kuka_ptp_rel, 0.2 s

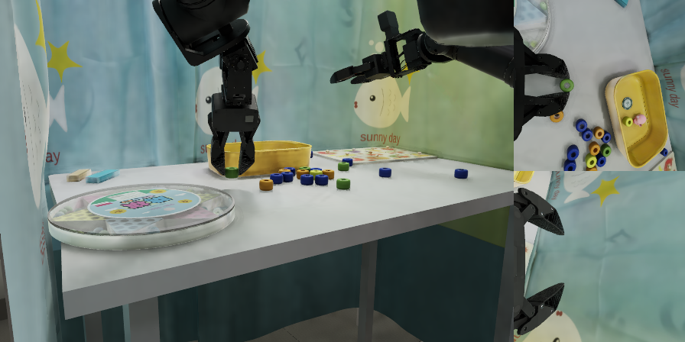R joints -1 -9 -1 -119 -9 41 7, 591 -225 219, 94 15 -29, 16 -99 -1, 92. L joints -8 75 -44 -123 80 32 29, 353 261 39, 47 -19 -86, -39 -92 0, 25. Camera -363 626 194, 84 -50 -19, -51 -86 0

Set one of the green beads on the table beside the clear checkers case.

L: PTP_REL {A1 0.89, A2 -0.21, A3 -0.78, A4 0.17, A5 -1.83, A6 -1.13, A7 -0.66}
L: GRIP(14.5)
